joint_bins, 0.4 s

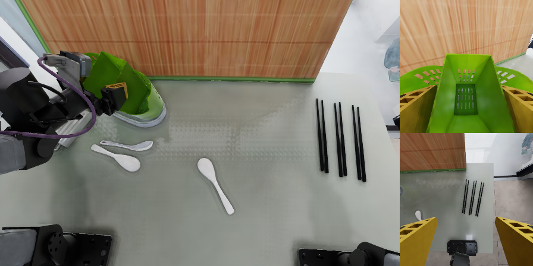R joints -13 78 97 -83 -7 -10, 277 -351 312, 45 2 -89, 0 -100 -3, 93. L joints 4 82 26 39 28 8, 385 259 156, 87 -41 -27, -42 -91 0, 93. Camera 61 -4 543, 43 5 -90, 6 -100 -3

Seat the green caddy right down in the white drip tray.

128 128 128 128 128 128 255 128 127 129 126 129 128 255
